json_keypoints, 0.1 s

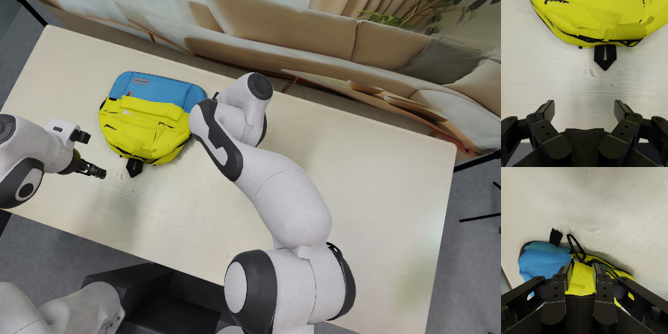R 651 60 100, -2 50 -87, -98 -20 -9, 30. L 379 326 160, 0 0 -100, -2 -100 0, 81. Camera 324 -178 1003, 23 7 -97, 28 -96 0
{"right": {"points": [653.5, 0.2, 204.2, 674.8, 64.9, 102.3, 626.3, 55.0, 98.0]}, "left": {"points": [379.6, 325.6, 279.9, 378.2, 275.1, 159.9, 380.4, 376.1, 159.9]}}

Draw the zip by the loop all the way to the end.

{"right": {"points": [641.9, 2.4, 203.7, 662.5, 67.5, 102.0, 614.2, 57.8, 97.9]}, "left": {"points": [379.6, 325.1, 279.9, 378.2, 275.1, 159.8, 380.5, 375.7, 160.0]}}
